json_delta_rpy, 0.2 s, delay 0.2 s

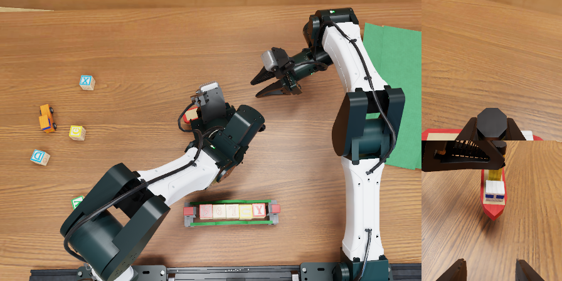R 434 -72 119, -23 85 -47, 96 28 2, 30. L 396 54 119, 85 26 -45, 31 -95 3, 15. Camera 37 37 882, 33 1 -94, -2 -100 -1

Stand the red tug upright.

{"right": {"grip": 0.30}, "left": {"position": {"x": 1.3, "y": 1.5, "z": -9.0}, "rotation": {"roll": 0.3, "pitch": 0.3, "yaw": 0.2}, "grip": 0.00}}
